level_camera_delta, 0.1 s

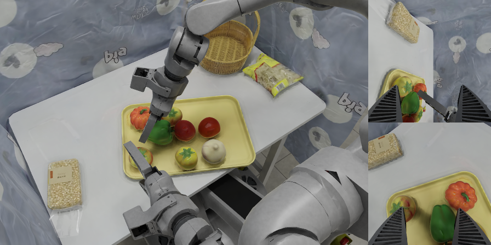R -111 803 596, -36 93 0, 17 7 98, 106. L -120 721 410, -50 38 78, -21 -93 31, 119. Camera 906, 0 80 60, 100 0 0

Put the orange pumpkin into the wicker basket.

R499498525503504499502 L500500500500500500499
